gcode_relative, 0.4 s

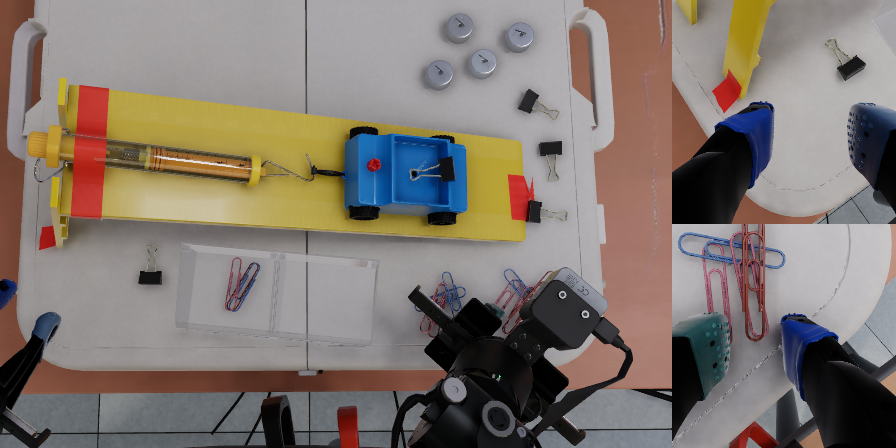R 210 -166 13, 35 -32 -88, -66 -75 1, 22. L 222 217 94, 61 -41 -68, -56 -83 0, 36. Camera 204 -35 638, 16 3 -99, 1 -100 -2

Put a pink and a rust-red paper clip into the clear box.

T1 G91 G1 X0.9 Y-0.3 Z-3.2 A0.0 B0.0 C0.0 S21.7
T2 G91 G1 X0.0 Y0.0 Z0.0 A0.0 B0.0 C0.0 S36.7
